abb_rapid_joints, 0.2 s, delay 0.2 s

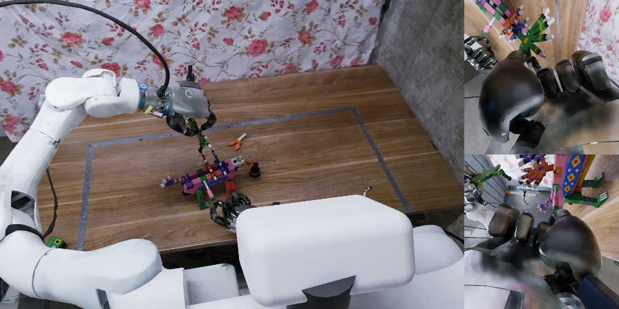R joints -56 -41 -46 -99 -132 -20 -45, 391 81 110, 77 58 -27, 35 -74 -57, 0, tips 7 -168 230, 6 -172 232, 9 -149 145, 31 -152 139, 49 -153 126. L joints -7 67 51 -104 17 -54 -29, 481 104 338, 14 -13 -98, 43 -88 18, 4, tips -28 163 220, -28 177 218, -17 158 128, 3 162 122, 21 171 111. Camera -174 120 1060, 61 -9 -78, -15 -99 0
T_ROB_R: MoveAbsJ [-56.5,-41.0,-45.9,-98.7,-132.2,-20.1,-45.2], vmax, fine, tool0;
T_ROB_R: g_MoveTo 0.0;
T_ROB_R: Set_thumb [6.8,-167.7,230.3];
T_ROB_R: Set_index [6.2,-172.0,232.2];
T_ROB_R: Set_middle [9.1,-149.4,144.8];
T_ROB_R: Set_ring [30.7,-152.3,138.6];
T_ROB_R: Set_little [49.4,-152.8,126.1];
T_ROB_L: MoveAbsJ [-7.3,66.7,51.2,-104.0,16.6,-54.4,-29.3], vmax, fine, tool0;
T_ROB_L: g_MoveTo 4.5;
T_ROB_L: Set_thumb [-27.8,163.5,220.1];
T_ROB_L: Set_index [-27.8,177.4,218.0];
T_ROB_L: Set_middle [-17.0,158.5,127.7];
T_ROB_L: Set_ring [3.2,162.2,121.9];
T_ROB_L: Set_little [20.6,171.1,110.9];

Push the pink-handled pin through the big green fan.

T_ROB_R: MoveAbsJ [-55.7,-41.5,-47.2,-98.7,-131.5,-20.8,-44.7], vmax, fine, tool0;
T_ROB_L: MoveAbsJ [4.0,69.7,41.6,-103.4,37.9,-65.2,-6.6], vmax, fine, tool0;
T_ROB_L: g_MoveTo 0.0;
T_ROB_L: Set_thumb [-28.0,163.0,220.4];
T_ROB_L: Set_index [-27.8,177.5,218.0];
T_ROB_L: Set_ring [3.2,162.1,122.0];
